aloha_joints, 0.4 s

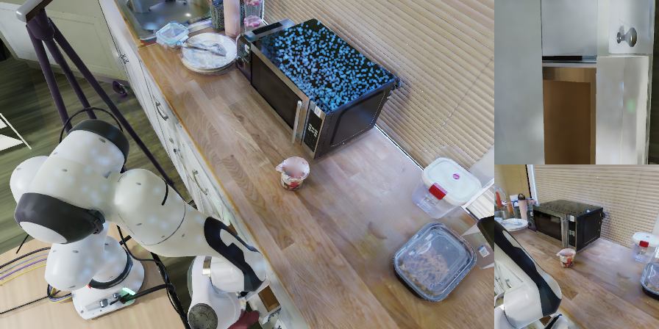R joints -33 8 -12 -153 79 152 16, 318 -269 -77, 45 16 -88, -89 3 -45, 69. Camera 178 -485 983, 30 49 -82, 85 -53 0
[-0.571, 0.132, -0.205, -2.670, 1.373, 2.657, 0.278, 0.83]

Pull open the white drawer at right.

[-0.566, 0.269, -0.193, -2.606, 1.413, 2.691, 0.248, 0.83]
